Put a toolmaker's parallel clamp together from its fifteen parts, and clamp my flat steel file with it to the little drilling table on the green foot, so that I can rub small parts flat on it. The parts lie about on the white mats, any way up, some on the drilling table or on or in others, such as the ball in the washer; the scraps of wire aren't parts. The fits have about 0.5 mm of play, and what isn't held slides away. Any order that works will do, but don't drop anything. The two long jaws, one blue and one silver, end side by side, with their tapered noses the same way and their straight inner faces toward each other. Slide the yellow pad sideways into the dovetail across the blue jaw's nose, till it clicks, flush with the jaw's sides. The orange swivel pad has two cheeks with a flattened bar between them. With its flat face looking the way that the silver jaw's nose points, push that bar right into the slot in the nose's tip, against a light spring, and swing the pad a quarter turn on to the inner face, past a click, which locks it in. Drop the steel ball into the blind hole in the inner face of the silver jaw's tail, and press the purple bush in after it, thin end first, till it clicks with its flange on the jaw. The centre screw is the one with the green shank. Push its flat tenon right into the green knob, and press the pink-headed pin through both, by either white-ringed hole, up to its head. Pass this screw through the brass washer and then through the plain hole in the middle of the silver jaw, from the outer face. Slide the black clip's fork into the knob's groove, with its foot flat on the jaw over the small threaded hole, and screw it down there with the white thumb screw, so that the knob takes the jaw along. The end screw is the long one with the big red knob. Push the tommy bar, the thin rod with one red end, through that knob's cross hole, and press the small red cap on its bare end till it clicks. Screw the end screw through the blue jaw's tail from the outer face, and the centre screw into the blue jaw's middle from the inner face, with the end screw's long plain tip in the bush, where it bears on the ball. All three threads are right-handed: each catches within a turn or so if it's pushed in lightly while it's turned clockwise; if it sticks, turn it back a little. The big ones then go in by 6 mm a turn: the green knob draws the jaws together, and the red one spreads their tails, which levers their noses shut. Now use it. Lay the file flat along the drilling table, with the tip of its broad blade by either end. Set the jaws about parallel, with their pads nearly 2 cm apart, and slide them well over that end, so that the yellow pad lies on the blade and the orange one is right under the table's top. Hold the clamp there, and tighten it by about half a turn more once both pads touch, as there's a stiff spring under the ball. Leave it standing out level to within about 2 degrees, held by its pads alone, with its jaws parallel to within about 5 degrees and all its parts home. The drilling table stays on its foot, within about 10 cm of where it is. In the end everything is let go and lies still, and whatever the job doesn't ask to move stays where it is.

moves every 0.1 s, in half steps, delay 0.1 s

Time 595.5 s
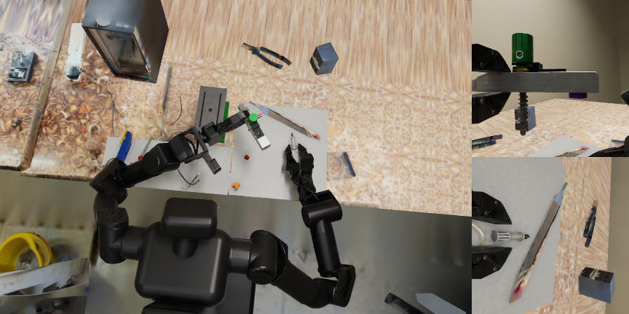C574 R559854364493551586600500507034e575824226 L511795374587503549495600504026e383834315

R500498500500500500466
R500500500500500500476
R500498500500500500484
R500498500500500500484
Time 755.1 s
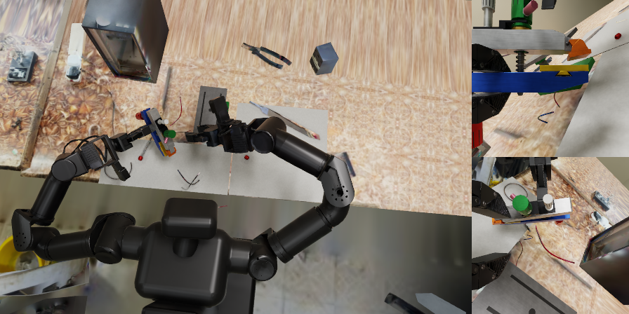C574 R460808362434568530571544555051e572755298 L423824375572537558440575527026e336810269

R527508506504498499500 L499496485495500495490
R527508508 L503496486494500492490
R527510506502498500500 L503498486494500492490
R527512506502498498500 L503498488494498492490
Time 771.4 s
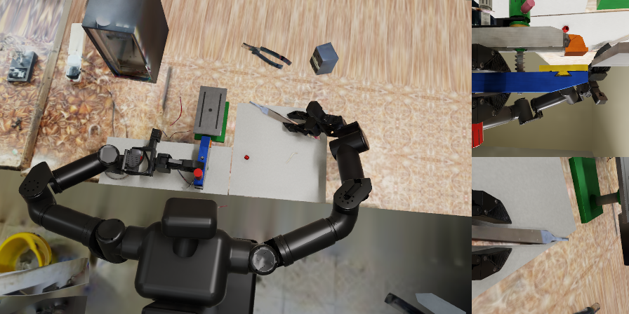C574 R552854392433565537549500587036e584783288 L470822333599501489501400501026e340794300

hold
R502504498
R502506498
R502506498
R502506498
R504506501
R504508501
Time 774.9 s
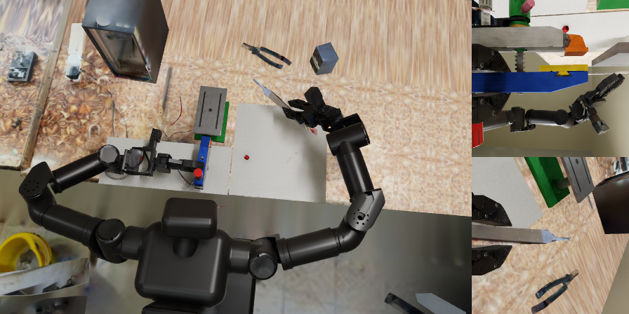C574 R548824396446566553571502570028e588770278 L470822333599501489501400501026e340794300

R428420520504534499490
R417430520504532499490
R435454514502520498490
R455472508502510498490
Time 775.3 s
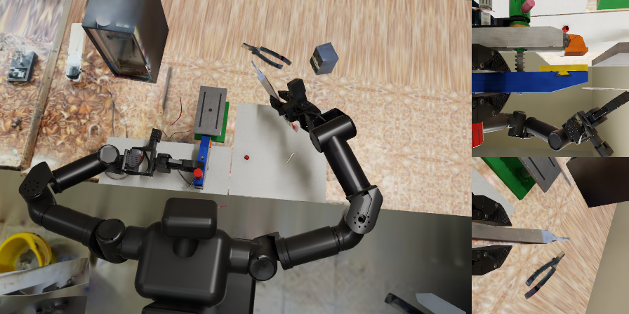C574 R535811400462565565587501550028e586764280 L470822333599501489501400501026e340794300

R470484507502510498490
R466486505502508500490
R466484506502508500490
R466484506502510500490
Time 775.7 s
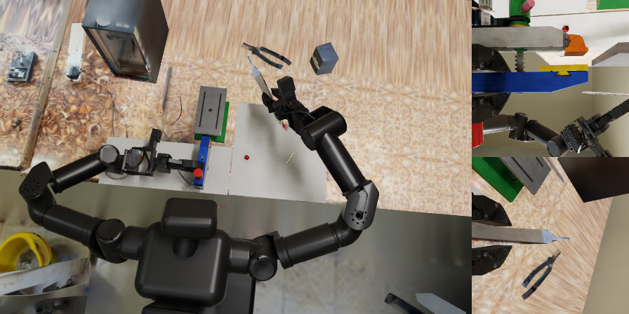C574 R529809401468565569591501542028e585762283 L470822333599501489501400501026e340794300

R468486505502508498490
R468490505502508498490
R468492507502508500490
R464492506500506500490
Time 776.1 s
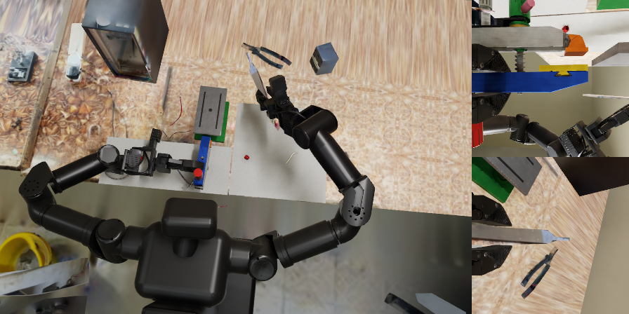C574 R524807403473565572594500535028e583761286 L470822333599501489501400501026e340794300

R464494506500508500490
R464492506502508500490
R464494504502508500490
R464496504500508500490
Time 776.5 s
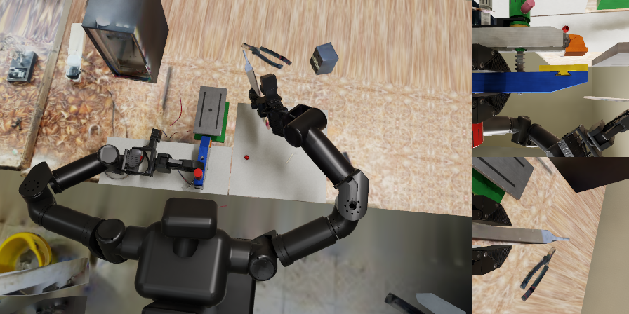C574 R518806404478565573596500528028e580760289 L470822333599501489501400501026e340794300

R470496503500506500490
R472496504502506500490
R470498505502508500490
R462502504500506500490
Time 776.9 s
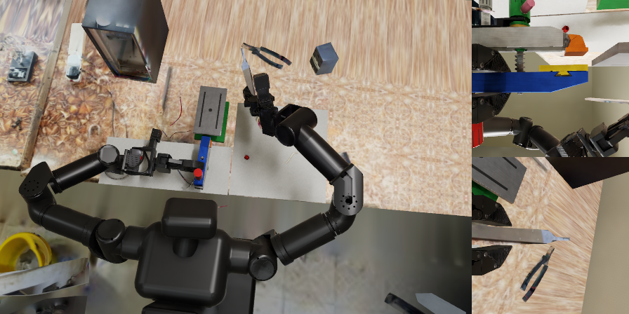C574 R514806405483564575598500522028e578759293 L470822333599501489501400501026e340794300

R462500504500506500490
R464500504500508500490
R464500504500508498490
R462500504500506498490
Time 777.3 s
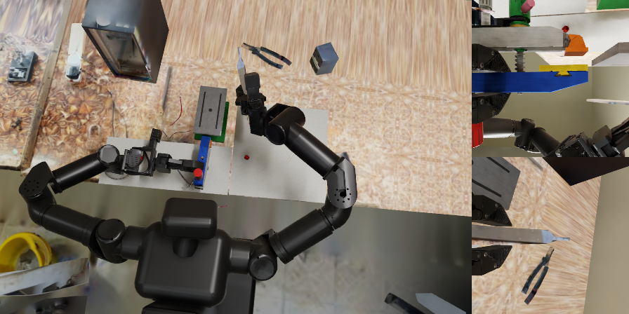C574 R508807406488565575599500515028e574758297 L470822333599501489501400501026e340794300

R467500503502506500490
R469502503502506500490
R467504503500506500490
R463504502500506500490
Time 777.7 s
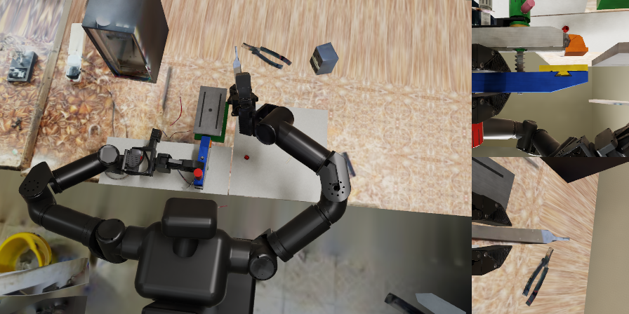C574 R502807407493564576600500510028e570758301 L470822333599501489501400501026e340794300

R466504505500506500490
R466504505500506500490
R466502505502506500490
R466502505502508500490
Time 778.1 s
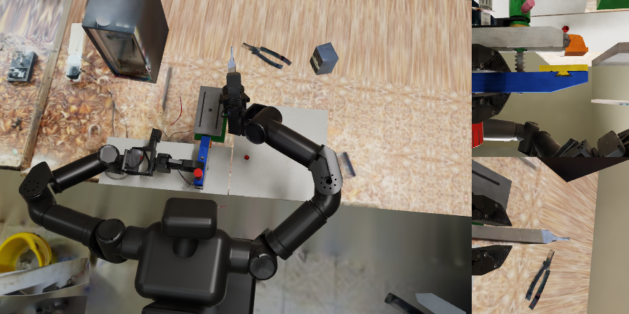C574 R496809408497564576600500505028e565758306 L470822333599501489501400501026e340794300

R470504503500506500490
R469506503500504500490
R470506503500506500490
R467508503500506500490
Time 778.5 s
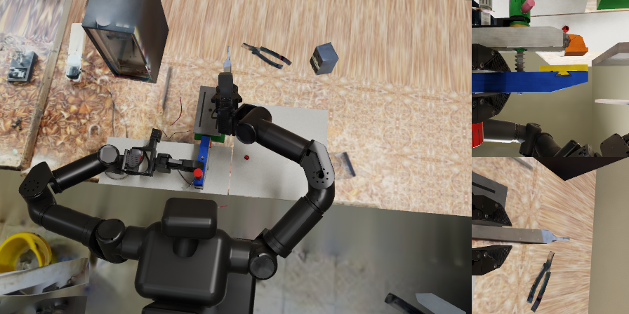C574 R491810409501564577600500500028e560758310 L470822333599501489501400501026e340794300

R468506505500506500490
R469508503500506502490
R469506503502508502490
R470508503502506500490
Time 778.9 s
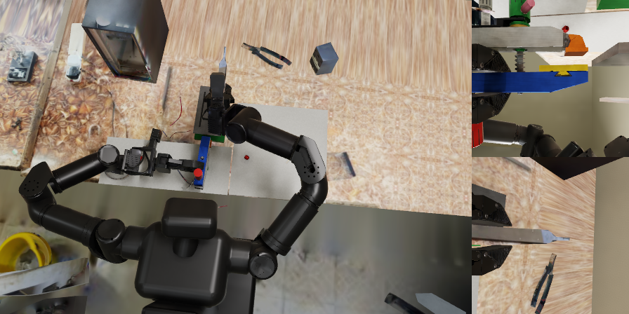C574 R486812410504564576600500494028e555759314 L470822333599501489501400501026e340794300

R470508503500504500490
R483502502
R487506501
R489510502500502500490
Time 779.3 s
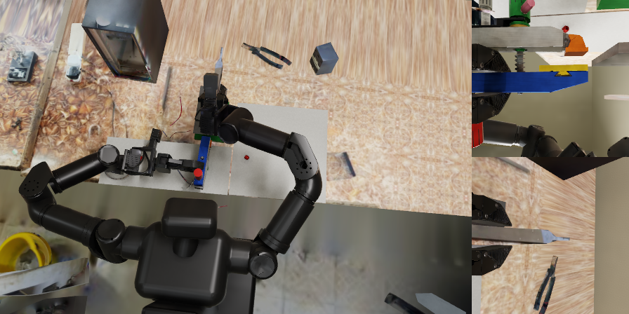C574 R481813410506564576600500492028e550760317 L470822333599501489501400501026e340794300

R490516500
R492516500
R492514500500502500490
R492510500
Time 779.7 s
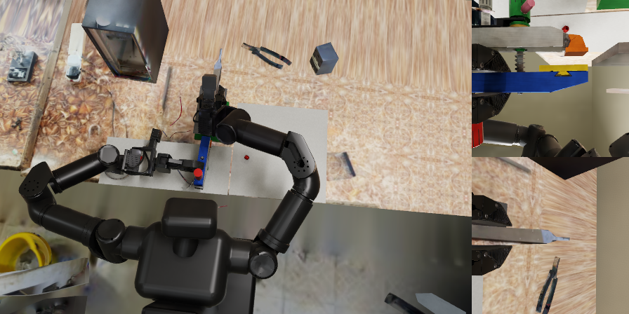C574 R480816410507564576600500490028e549762318 L470822333599501489501400501026e340794300

R492510500
R496508501
R494508501
R496508501502502498490
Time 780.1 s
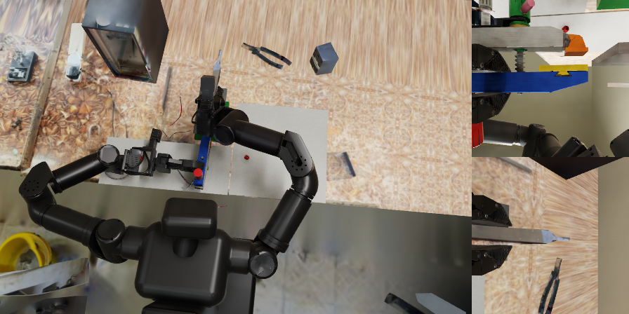C574 R479818411507565576599500490028e548763319 L470822333599501489501400501026e340794300

R494508501
R492508498
R492506498
R496506501
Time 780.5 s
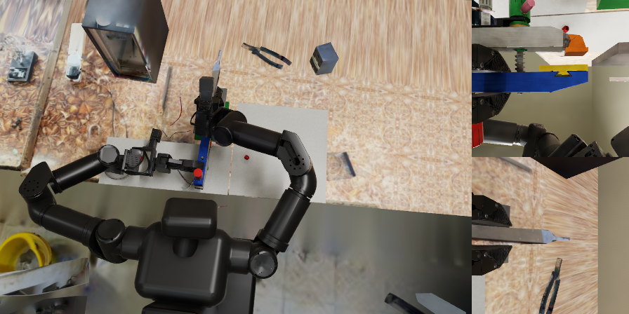C574 R478820411508564576599500489028e547764319 L470822333599501489501400501026e340794300

R496508501
R496508501
R494508499500502500490
R494506501
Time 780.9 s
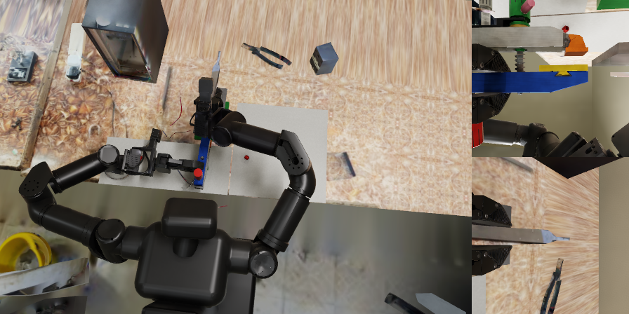C574 R478821411509564576599500489028e546764320 L470822333599501489501400501026e340794300

R494504501e491494502
hold
R498496500
R496496499
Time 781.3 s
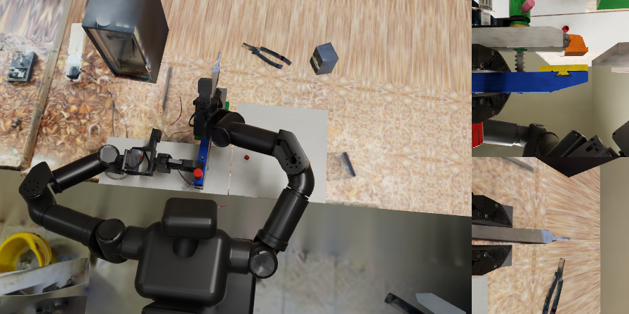C574 R477823411510564576599500488028e545764320 L470822333599501489501400501026e340794300

R496496499
R496496499
R496496499
R496496499
R496496499
R496498499
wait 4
R500502500498500502490
R500506500
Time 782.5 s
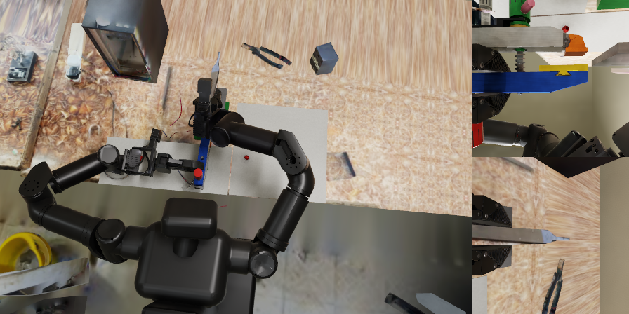C574 R477823411509564576599500488028e545764320 L470822333599501489501400501026e340794300

R503508503497502503490
R503510503
R504510501495502503490
R504508501
